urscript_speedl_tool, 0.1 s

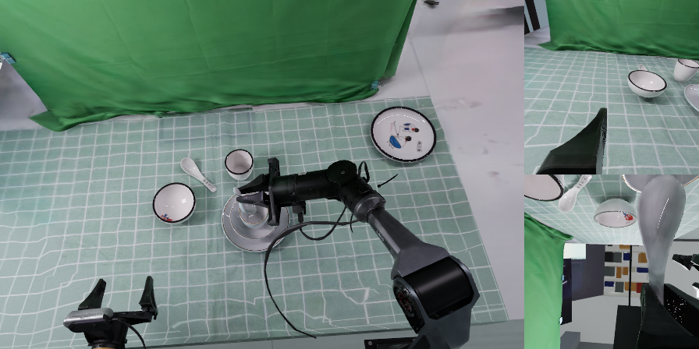R -54 738 296, -92 39 2, -1 3 -100, 13. L -307 795 117, -1 28 96, 100 -9 3, 99. Camera 936, -2 91 42, 100 2 0

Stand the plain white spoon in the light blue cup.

speedl(in_tool([0.135, 0.016, 0.055, 0.01, 0.02, 0.05]), a=5) # right
rq_move(255) # right
speedl(in_tool([0.000, 0.000, 0.000, 0.00, 0.00, 0.00]), a=5) # left
rq_move(0) # left
